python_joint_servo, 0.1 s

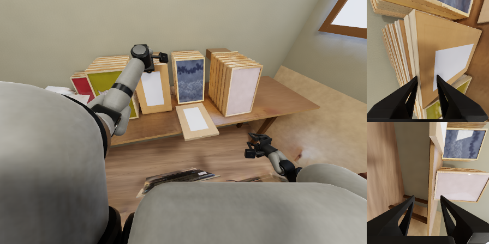R joints 35 21 35 -119 -61 -45 -19, 452 -309 30, 89 31 -33, 31 10 94, 58. L joints -44 19 -12 -83 -62 26 -72, 749 257 290, 66 13 -74, -72 -16 -67, 40. Torso joints 608. Base. Camera 66 59 553, 70 0 -71, 0 -100 0
right.servo_j([0.614, 0.365, 0.619, -2.086, -1.069, -0.793, -0.328])
right.gripper.move(0.058)
left.servo_j([-0.760, 0.337, -0.215, -1.454, -1.087, 0.460, -1.261])
left.gripper.move(0.040)
torso.move(0.608)
base.move(0.000, 0.000, 0.000)

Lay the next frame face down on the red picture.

right.gripper.move(0.060)
left.servo_j([-0.710, 0.391, -0.236, -1.594, -1.087, 0.527, -1.309])
left.gripper.move(0.039)
base.move(0.000, 0.000, -0.001)
